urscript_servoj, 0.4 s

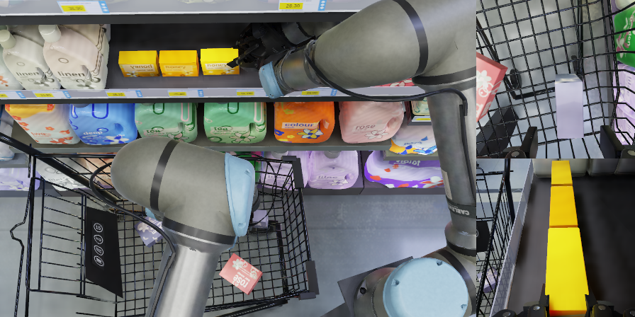R joints -85 -141 -102 -5 134 -59, 669 -199 -201, 23 73 -64, 95 -31 0, 31. L joints -125 -163 -101 -4 83 -101, 364 -143 -512, -1 -10 -99, 91 -41 3, 59. Camera 0 -11 920, 34 -10 -93, -31 -95 -2
servoj([-1.4846, -2.4560, -1.7779, -0.0867, 2.3417, -1.0220]) # right
rq_move(165) # right
servoj([-2.1781, -2.8441, -1.7630, -0.0654, 1.4533, -1.7625]) # left
rq_move(83) # left

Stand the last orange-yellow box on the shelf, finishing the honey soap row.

servoj([-1.4846, -2.4913, -1.7650, -0.0459, 2.3645, -1.0085]) # right
rq_move(254) # right
servoj([-2.2618, -2.9526, -1.6079, -0.1467, 1.6037, -1.8630]) # left
rq_move(82) # left
